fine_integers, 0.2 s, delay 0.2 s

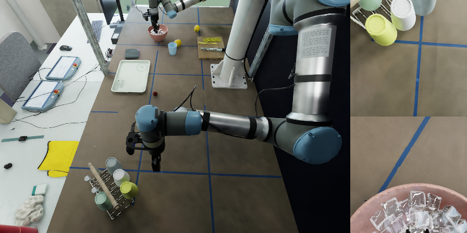R 615 -485 90, 0 0 -100, 51 -86 0, 20. L 466 824 272, -1 0 -100, 5 -100 0, 88. Camera 380 1114 1011, 2 -57 -82, -100 -3 -1
61520,-48550,8983,30302,8281,68,2049,46561,82430,27213,31400,815,-148,8758

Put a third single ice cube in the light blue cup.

56881,-42892,14356,30305,8275,37,19,46561,82430,27214,31400,815,-148,8760
